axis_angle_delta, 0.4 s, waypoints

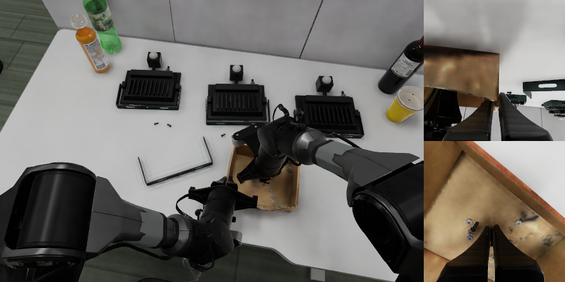R 288 -101 17, 1 0 -100, 60 -80 0, 3. L 240 -20 50, 73 -4 -68, -2 100 -8, 6. Camera 13 -28 705, 45 9 -89, 19 -98 0

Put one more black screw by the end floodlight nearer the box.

right position: -0.3 -0.8 4.2; rotation: -0.49 0.61 -0.63 1.0; gripper: 0.0
left position: 0.0 0.0 0.0; gripper: 0.3
